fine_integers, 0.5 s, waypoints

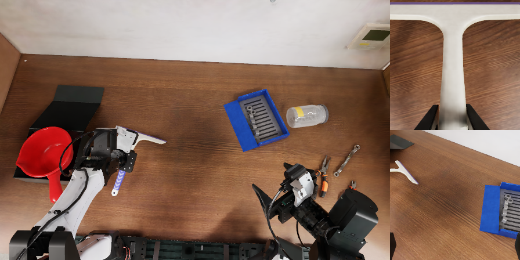R 190 -187 299, 73 50 -45, 57 -82 1, 95. L 297 238 69, 41 -10 -91, -26 -97 -2, 21. Camera 59 0 901, 38 1 -92, 5 -100 1
19017,-18696,29946,-23326,-7330,-14338,9480,29651,23846,6932,30006,-4055,6713,2057

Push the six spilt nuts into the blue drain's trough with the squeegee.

19016,-18695,29944,-23323,-7328,-14328,9480,28679,24383,4622,30074,-3630,6577,0
